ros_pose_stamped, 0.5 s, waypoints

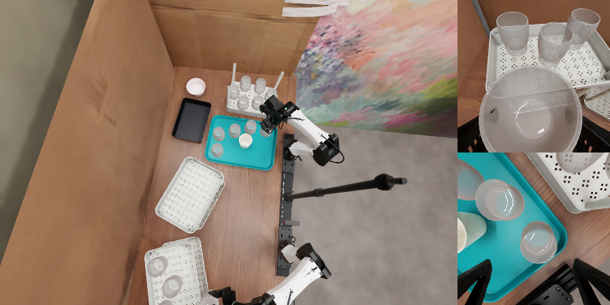R 147 -387 152, 17 -14 -97, -69 -72 -2, 82. L 338 445 355, 77 9 -63, 15 -99 5, 70. Camera 314 125 1310, 3 -27 -96, -99 -11 0
right_pose: {position: {x: 0.1471, y: -0.3871, z: 0.1522}, orientation: {x: 0.922, y: -0.370, z: 0.108, w: 0.033}}
right_gripper: {position: 0.0824}
left_pose: {position: {x: 0.3375, y: 0.4452, z: 0.3549}, orientation: {x: -0.899, y: -0.078, z: -0.430, w: 0.012}}
left_gripper: {position: 0.0703}

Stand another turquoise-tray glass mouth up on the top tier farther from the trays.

right_pose: {position: {x: 0.1372, y: -0.3829, z: 0.1377}, orientation: {x: 0.923, y: -0.376, z: 0.074, w: 0.027}}
right_gripper: {position: 0.0823}
left_pose: {position: {x: 0.3386, y: 0.4470, z: 0.3704}, orientation: {x: -0.891, y: -0.072, z: -0.447, w: 0.024}}
left_gripper: {position: 0.0519}
